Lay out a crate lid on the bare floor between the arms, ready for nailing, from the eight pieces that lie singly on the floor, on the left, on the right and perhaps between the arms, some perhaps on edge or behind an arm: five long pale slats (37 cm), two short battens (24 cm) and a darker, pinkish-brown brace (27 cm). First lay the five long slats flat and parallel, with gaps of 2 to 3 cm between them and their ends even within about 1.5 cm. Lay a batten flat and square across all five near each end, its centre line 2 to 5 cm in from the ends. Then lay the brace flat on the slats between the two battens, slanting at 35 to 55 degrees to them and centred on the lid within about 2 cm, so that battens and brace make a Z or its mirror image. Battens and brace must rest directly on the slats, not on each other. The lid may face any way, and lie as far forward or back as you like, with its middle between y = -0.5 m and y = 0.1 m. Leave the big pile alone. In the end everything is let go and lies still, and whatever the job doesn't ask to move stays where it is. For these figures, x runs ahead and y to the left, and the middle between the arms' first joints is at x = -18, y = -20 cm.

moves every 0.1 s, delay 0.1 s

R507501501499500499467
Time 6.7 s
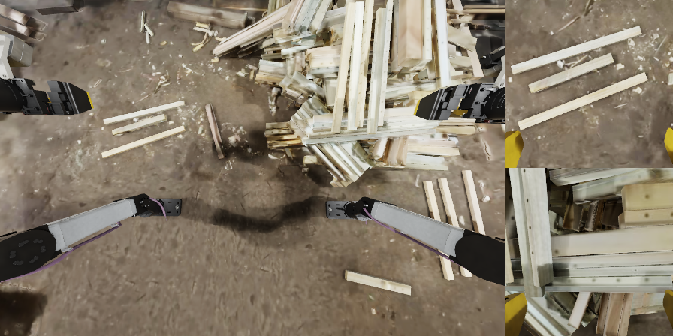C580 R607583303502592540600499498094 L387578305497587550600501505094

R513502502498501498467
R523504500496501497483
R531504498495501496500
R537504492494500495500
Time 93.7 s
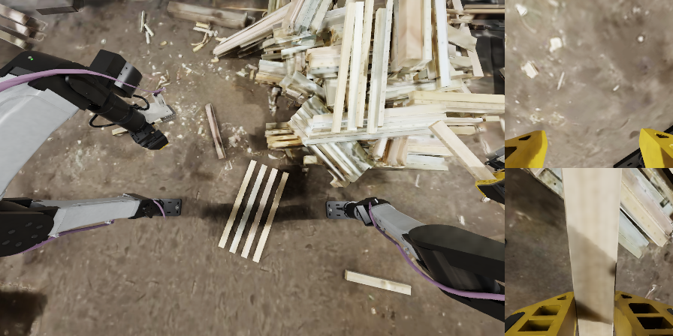C580 R636591259523593528569464563023 L416613298501600501568500426061

R466504520501483500490 L471505530498515500500
R466505519500483500490 L470506529498515500500
R465506517499482499490 L468507527498514500500
R466506515499481499490 L467508526498514500500
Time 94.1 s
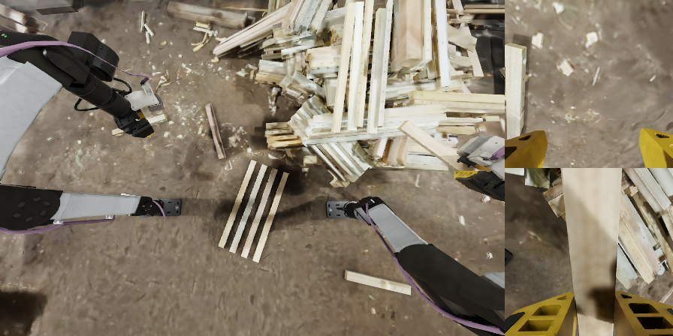C580 R623590265518592535551461577023 L405613307501600501560501420061

R466507512499481499490 L466510525498514500500
R466507510499481498490 L466511524498513499500
R467507508498480498490 L465513523498513499500
R468506507498480498490 L464515522498512499500
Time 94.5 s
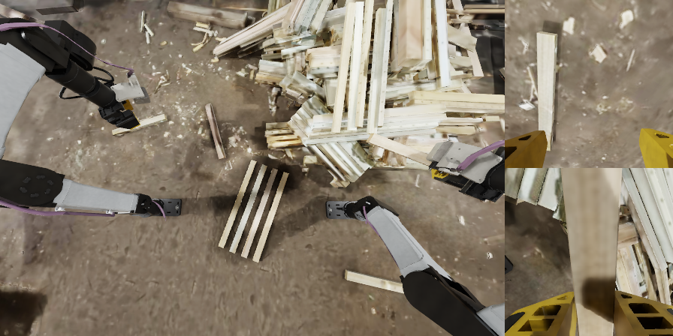C580 R609590266510591540526458587023 L392614315501600501552501415061

R470507507498481498490 L464516520498512499500
R470507506499481497490 L464518519499512499500
R470507504499481496490 L467519517499511499500
R471506504500481496490 L470519516500510499500
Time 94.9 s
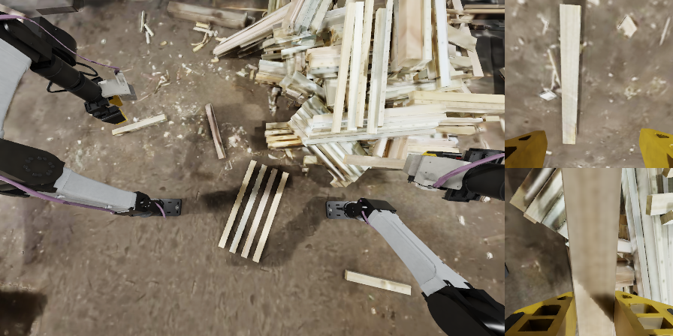C580 R598591265501591542499458591023 L379617319501600501545500411061

R471506504500482496490 L476520514500509499500
R471506504500482495490 L480520512500508499500
R469505504500482495490 L487520510500507499500
R468506504500482494490 L491520510500505499500
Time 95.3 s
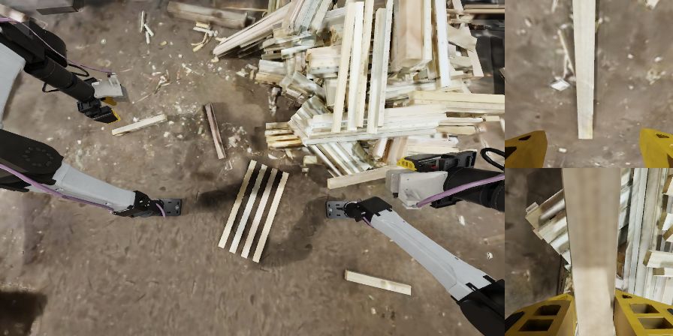C580 R588591263493591541472458586023 L372620321501600501540500408061

R465506504500482493490 L496517508499504499500
R462506503501482492490 L499516506
R460506501502483492490 L500515504
R458505500503484492490 L500513504
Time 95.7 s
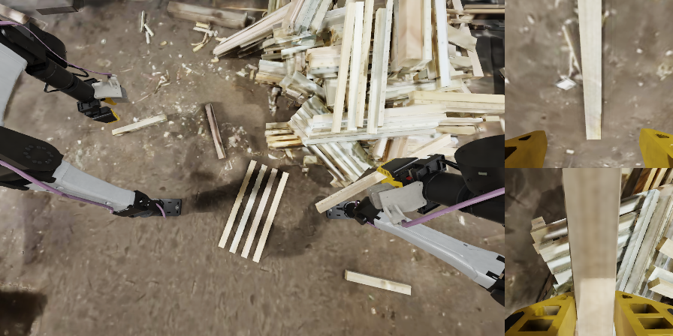C580 R578592261488592538446462575023 L370621322501600502537501407061

R458505498504485493490 L501512503
R456504496505486494490 L501512503
R455504493506487496490 L501512503
R454504491506488497490 L500512503
